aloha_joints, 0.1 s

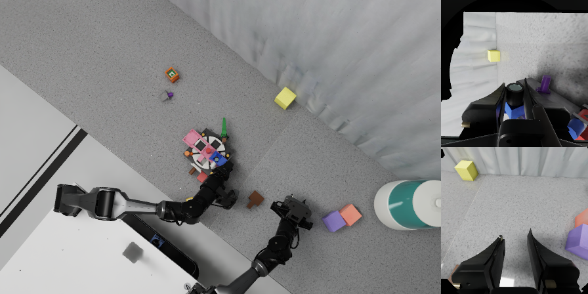R joints -14 100 -72 42 28 -49, 478 -349 85, 76 11 -64, 14 -99 -1, 35. L joints -58 128 -112 60 57 5, 425 -96 93, 87 -2 -50, -50 2 -87, 27. Camera 274 -165 1503, 13 9 -99, 61 -79 1
[-1.010, 2.238, -1.955, 1.043, 0.987, 0.088, 0.27, -0.249, 1.751, -1.250, 0.729, 0.484, -0.856, 0.36]

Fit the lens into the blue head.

[-1.021, 2.235, -1.954, 1.039, 0.943, 0.097, 0.00, -0.249, 1.751, -1.250, 0.729, 0.484, -0.856, 0.35]
